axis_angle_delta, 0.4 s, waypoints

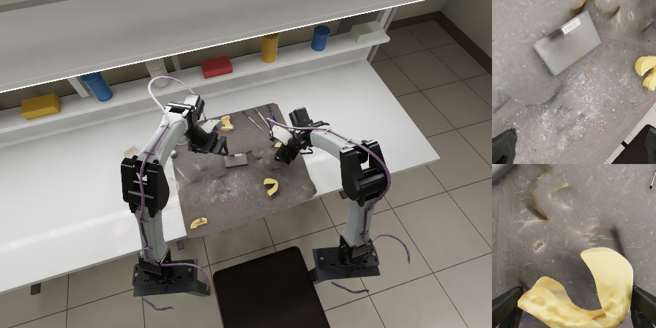R 413 -141 59, 25 38 -89, 81 -58 -2, 75. L 382 114 146, -5 -42 -91, -41 -82 40, 89. Camera -122 27 980, 47 -2 -88, -8 -100 -2

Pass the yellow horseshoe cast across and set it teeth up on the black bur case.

right position: -0.6 4.9 4.8; rotation: 0.35 -0.70 0.62 35.4; gripper: 7.0
left position: -0.8 -2.0 2.4; rotation: -0.28 0.66 0.70 40.7; gripper: 9.0
